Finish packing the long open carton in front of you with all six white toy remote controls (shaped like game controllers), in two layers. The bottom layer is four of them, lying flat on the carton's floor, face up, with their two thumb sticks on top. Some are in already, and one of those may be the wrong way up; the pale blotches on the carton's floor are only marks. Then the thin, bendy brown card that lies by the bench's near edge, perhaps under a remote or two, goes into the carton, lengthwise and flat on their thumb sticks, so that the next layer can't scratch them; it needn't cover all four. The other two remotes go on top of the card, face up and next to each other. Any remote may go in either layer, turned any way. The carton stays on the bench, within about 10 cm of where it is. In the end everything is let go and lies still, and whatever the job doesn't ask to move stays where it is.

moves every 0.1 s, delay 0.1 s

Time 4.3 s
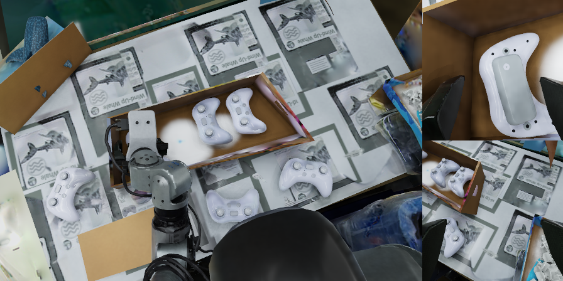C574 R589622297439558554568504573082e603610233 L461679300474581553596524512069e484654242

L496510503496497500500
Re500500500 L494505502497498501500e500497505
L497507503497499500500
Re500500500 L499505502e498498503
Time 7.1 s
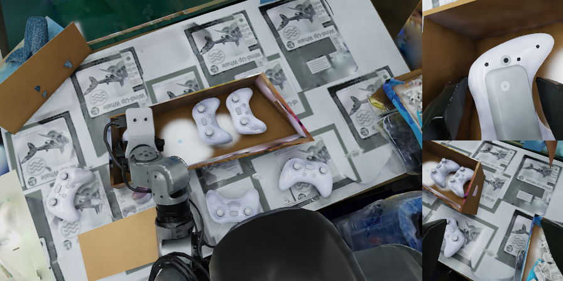C574 R589622297439558554568504573082e603610233 L460680301471579554596524515062e486654243

L499498501
hold
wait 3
R475503503497496513500 L500491499505502501490
R451506505493492525500 L500483498510503501490
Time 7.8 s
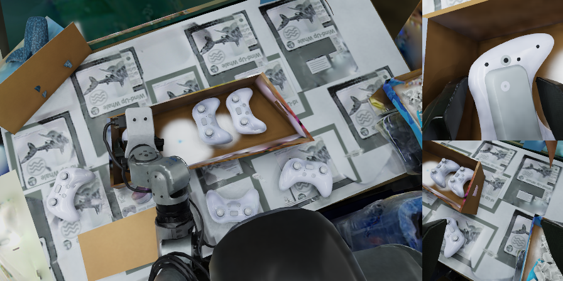C574 R588622297438557554568505573082e603611233 L460679301471579555596525515061e486654242

R430509506488487536494 L501475498514504501490
R424511505485484538494 L503473499515504500490
R425511504483483537494 L503469502517506499490e505506489
R427512502482483534500 L504467504519508497490e507505490
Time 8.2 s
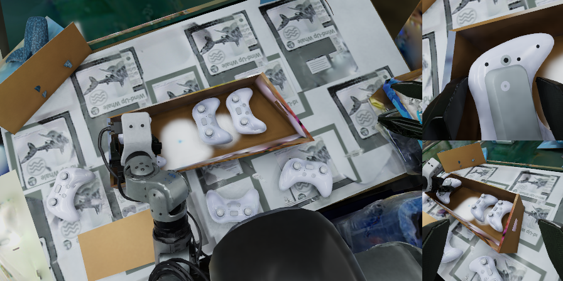C574 R566623300414532539549536579076e602617241 L460672301473569567596523515061e485656238

R429511502480484530500 L505463507523513492490
R430511502479483527500e483521537 L506459509526518487490
R427509503477482524500e475522542 L515462511527523476490
R425511504475482522500 L517466510525524469490
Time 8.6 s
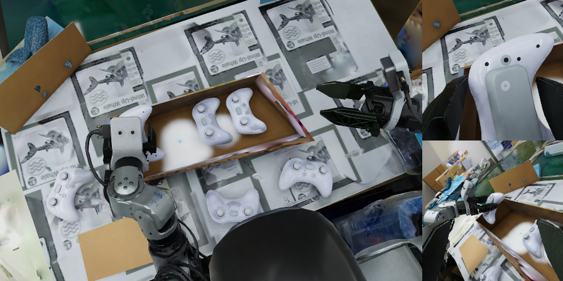C574 R541626303401503517515564575075e596627253 L462659304492550586599510503061e485657236

R422510504472482520500 L519469509521524462490
R422512503471482517500 L519471509517524459490
R428511503473485514500 L517470508514522456490
R435509503476488512500 L517468507512522455490
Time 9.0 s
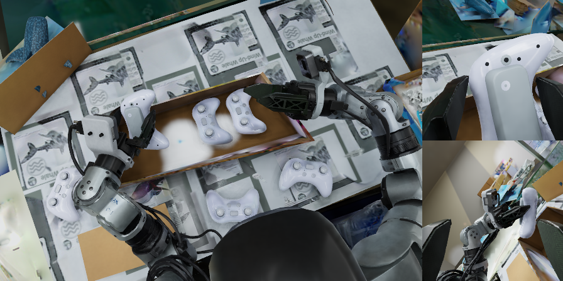C574 R514628305402479500482584552075e581636268 L468647308533521592592470474061e482654241

R447505503481491510500 L517465507509521453490
R455502503484493509500 L517463507507521453490
R473499501491496506500e472502506 L517461508507521452490e492483517
R486497499497498503500e484502502 L516460508507520452490e495484515
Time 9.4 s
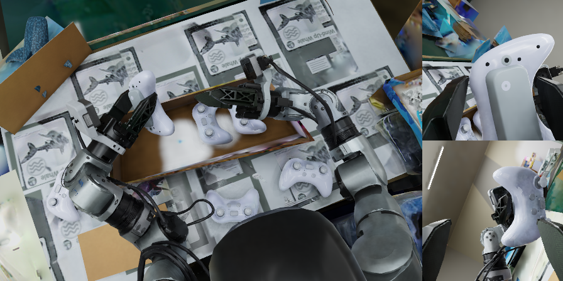C574 R496632307406466498467591527075e565640274 L474635312556487582557434450061e479648249

R497493499 L515460507509519454490
R497492498503498501500 L514460507511517456490
R496492496502497501500 L509476503508511471490
R496491496502497502500 L503488500504505486490
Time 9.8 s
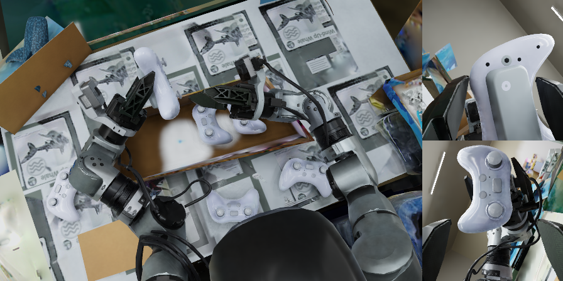C574 R494633307406466500467591525075e562640274 L479622315555451567508423437061e479642254

R497492496502498501500 L500495498502502496490
R498494497 L501495498502502497490
R498496498 L501495499502502498490
L501495498503501498490
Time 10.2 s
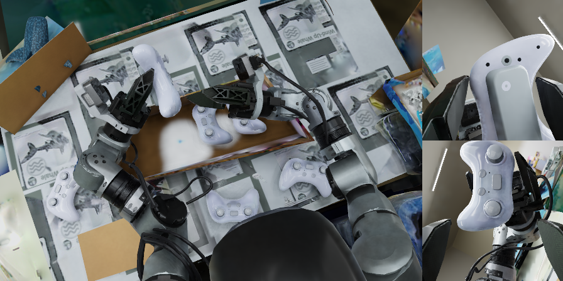C574 R494631306406465497466590526075e562640274 L479621315553446566501423436061e480642255

L501496499
L501497499
hold
hold
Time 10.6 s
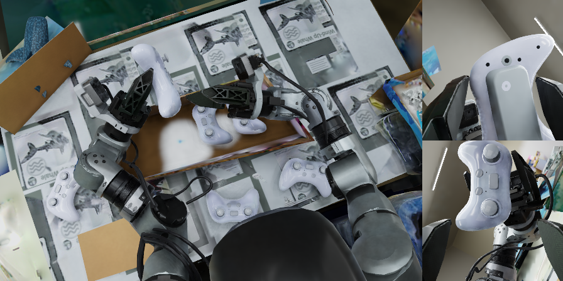C574 R494631306406465497465590526075e561640275 L479620315553444564500424434061e480642255

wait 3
R489495500500499502500
R477490500499497503500
R471488500499497503500
R473492501499499501500
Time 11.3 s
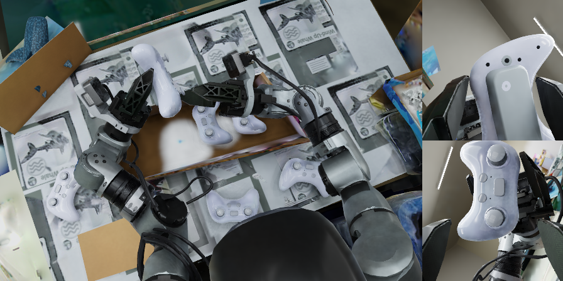C574 R488627306408462495461589525075e558639276 L479620315553444564500425434061e480642255

R475494501
R476494500
R485497501
R493500500
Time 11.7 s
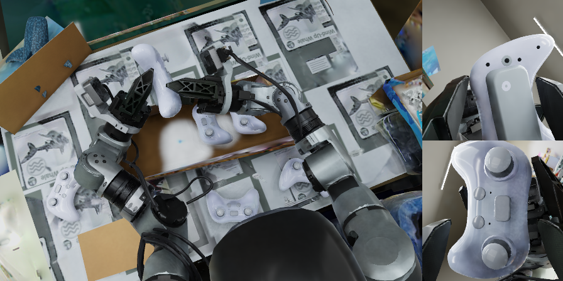C574 R480624306408460494460589524075e551636278 L479620315553444564500425434061e480642255

R499501501500500499460
R499501500500500500460
R499501500500500500460
R499501500500500499460 L500501500499500500460
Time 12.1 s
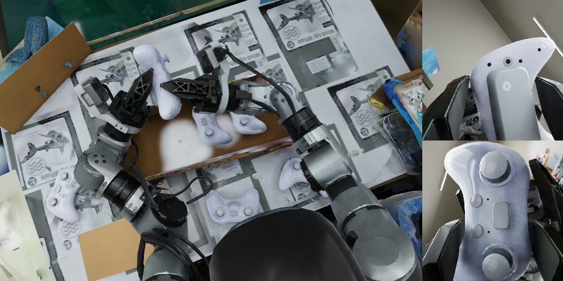C574 R479624306408460495460589523054e550636278 L479620315553444564500425434060e480642255

R499501499500500499460 L500501500499500500460
R499501499500500499460 L500501501499500500460
hold
hold
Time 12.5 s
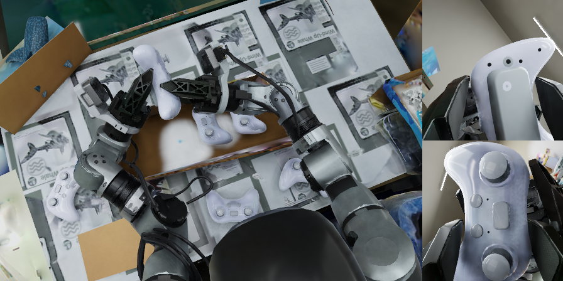C574 R479624306408460495460589523054e550636278 L479620315552444564500425434060e480642255

hold
hold
L501501500500500500516
L500500500500500500516
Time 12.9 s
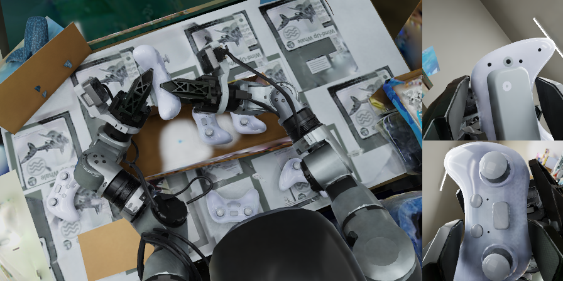C574 R479624306408461495461589524054e550636278 L479620315552444564499425434060e480642255

L500500500500500500513
R501498500
R501498500
hold
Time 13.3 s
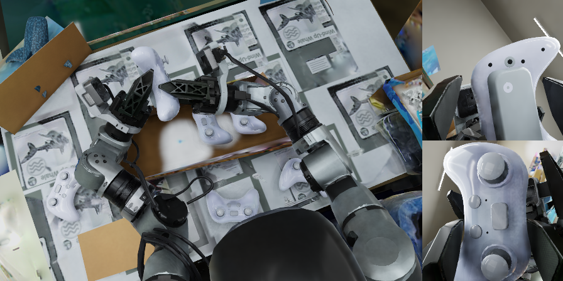C574 R478624306408462495462589523053e550636278 L479620315552444564499424435074e480642255

hold
L486513485500497502500
L473526470499494504500
L467530463498486516500
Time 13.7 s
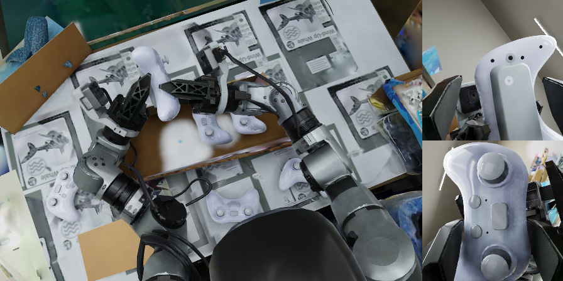C574 R478624306408461495461589523053e550636278 L476623312552445566502424435074e479644253

L470523465499480525500
L472518469498476533505
L472517472496475536505e492521463
R501514500502504489490 L471516472494475537505e489518461
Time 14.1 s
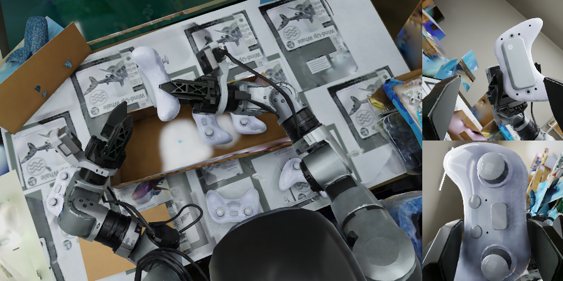C574 R478624306408461495461589523053e551637277 L465634300548463580538427444077e476652242

R501529499503507478490 L472514470494477536500
R502535496504509471490 L471515467491479536500
R501534496505509470490 L467518463487480537500
R502537496505510469490 L464520459481482536500
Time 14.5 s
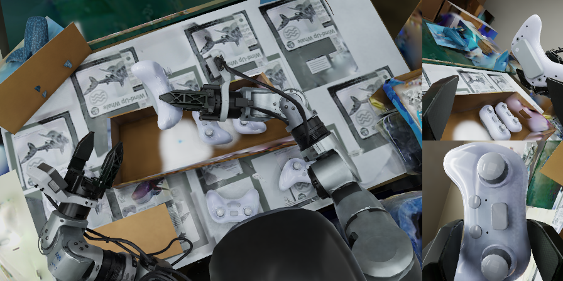C574 R479635305401488502489595528053e554641275 L455640289535491593579448466080e473657228

R502538497505511468490e496515486 L463520457477484535500
R503540497504512466490e490514485 L462520455473486532500
R504543498505512464490 L463520454471488528500
R508549501506513461490 L467518459473490521500
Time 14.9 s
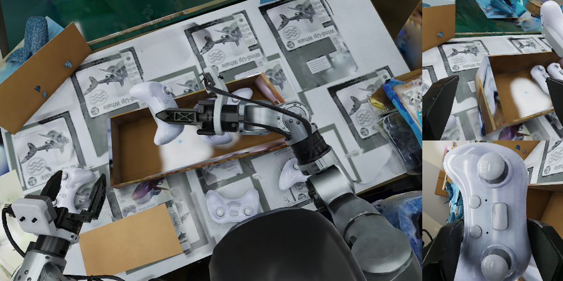C574 R479649303405527514530590532053e553645270 L443647275516530594597480490080e465655213

R506550498505513461490 L472514464476492517500
R506547497504512463490 L481508478486494510500
R506544497504511465490 L488503488493495505500
R505538498504509469490e476500491 L493501494498496502500
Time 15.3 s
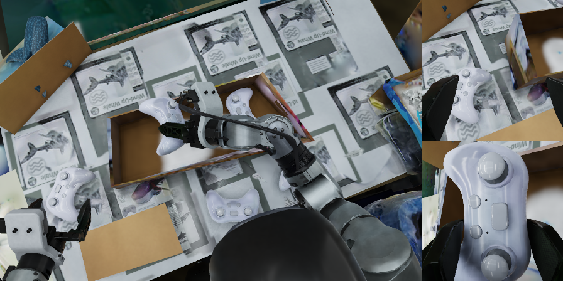C574 R481665303429564528570565529053e548647267 L436651265504553585600496498080e460649204

R506537499504509471490e476499491 L493501494499497502500
R505533498504508475490 L493500494499497502500
R507530500504508477490 L493500494499497501500
R504526499503506481490 L494500494499496501500
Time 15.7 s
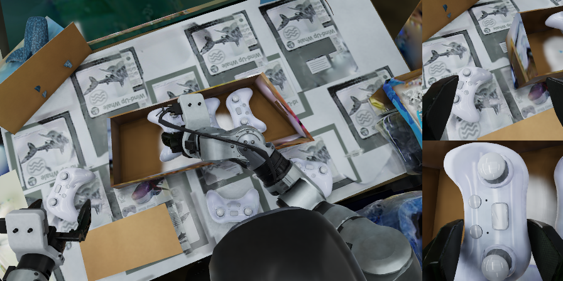C574 R482677302456582537590538523053e541646265 L436652265503554584600497499080e460649203

R504524500503505483490 L496500496
R502522501503503488490 L498500498
R502522502502502491490 Le499497495
R501514501502501495490 Le499497495
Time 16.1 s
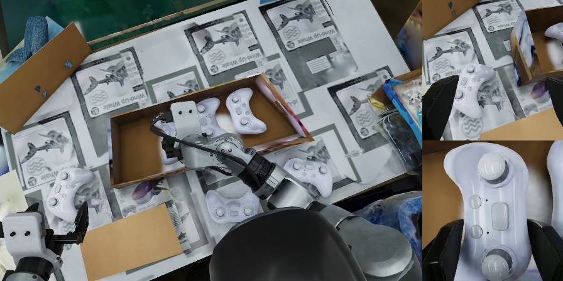C574 R483685302472587540596522519053e536644264 L435652263500554584600498502080e460649203

R500507500501500497490 L502499501
hold
R499501499
hold
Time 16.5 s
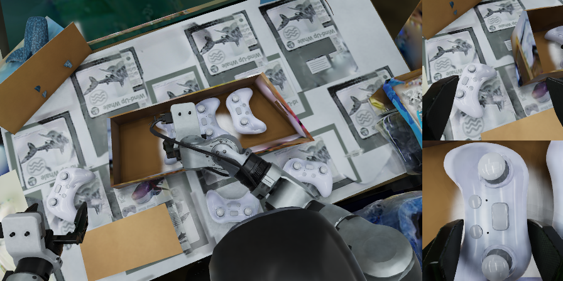C574 R484687303475588540596520518053e535644265 L435652264500554584600498502080e459649202

hold
hold
hold
hold
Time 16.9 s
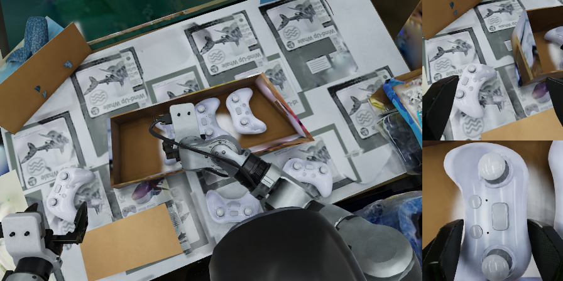C574 R483687302475588541596519518053e535644265 L435652264500554584600498502080e459648202

hold
hold
R500500499500500500514 L523507500496515503500
R500500499500500500512 L546513500491531506500
R503485495501499501510 L565517502488543506500
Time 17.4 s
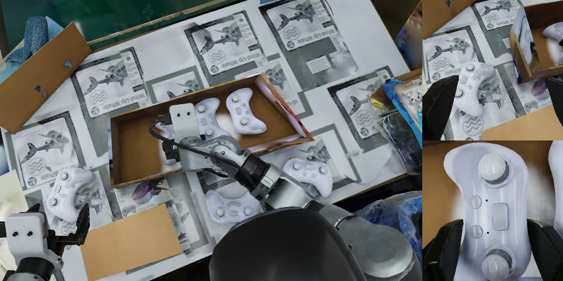C574 R483687302475588541596519519058e535644264 L438653263505557582600500494080e459648201

R505471490501497502500 L569517503488545506500
R511463490502495505509 L571519501487545504500
R516463494505494507509 L571521499486546503500e479480513
R526467499509492509514 L569521497487544502500e478481520
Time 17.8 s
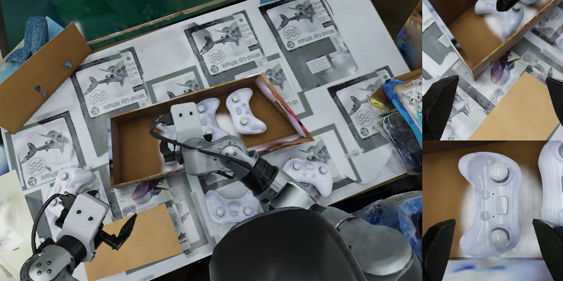C574 R486678300472586543595520522069e538646263 L461659264538570560583503444080e455643200

R532471503511490510510 L566521495489541501500
R547475507514490510505 L561521495492535501500
R555477508516490511500 L555522493493532502500
R566479508517492509500 L551524493495529504500
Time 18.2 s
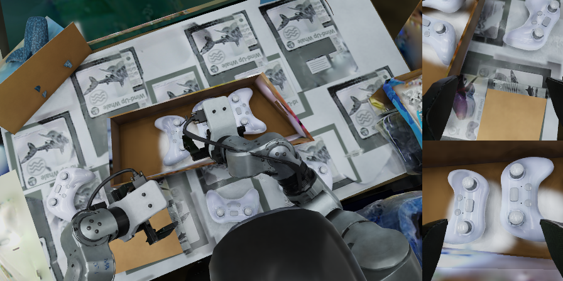C574 R500670303460576551591525534081e553650261 L482664264557577529547498412080e449638210

R570477507517492507500 L547524494497527506500
R572475507515494503500 L544524493499524506500
R573475507513495500500 L539523493500521506500
R576475510510499495500 L525516494500513504500
